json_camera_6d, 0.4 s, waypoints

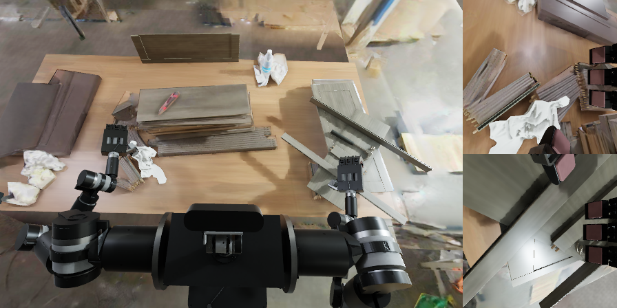R 610 118 1253, -32 -28 91, 83 -54 12, 69, tips -25 91 162, -14 161 186, -20 185 163, -18 204 135. L -567 -43 1260, 53 -20 82, 79 48 -39, 80, tips -27 -96 161, -7 -179 186, -13 -203 162, -13 -220 132. Camera 1370, 0 -43 -90
{"right": {"position": [0.610, 0.118, 1.253], "rotation": [-0.460, -0.792, -0.402, 0.829, -0.544, 0.124], "gripper": 0.069, "thumb": [-0.025, 0.091, 0.162], "index": [-0.014, 0.161, 0.186], "middle": [-0.020, 0.185, 0.163], "ring": [-0.018, 0.204, 0.135]}, "left": {"position": [-0.567, -0.043, 1.260], "rotation": [0.318, -0.854, -0.412, 0.787, 0.480, -0.387], "gripper": 0.080, "thumb": [-0.027, -0.096, 0.161], "index": [-0.007, -0.179, 0.186], "middle": [-0.013, -0.203, 0.162], "ring": [-0.013, -0.220, 0.132]}}

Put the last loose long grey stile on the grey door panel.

{"right": {"position": [0.607, 0.067, 1.173], "rotation": [-0.552, -0.723, -0.415, 0.717, -0.666, 0.208], "gripper": 0.069, "thumb": [-0.024, 0.091, 0.162], "index": [-0.014, 0.161, 0.186], "middle": [-0.020, 0.185, 0.163], "ring": [-0.018, 0.204, 0.135]}, "left": {"position": [-0.567, -0.043, 1.260], "rotation": [0.318, -0.854, -0.412, 0.787, 0.481, -0.388], "gripper": 0.079, "thumb": [-0.027, -0.096, 0.161], "index": [-0.006, -0.180, 0.187], "middle": [-0.013, -0.203, 0.162], "ring": [-0.013, -0.221, 0.132]}}
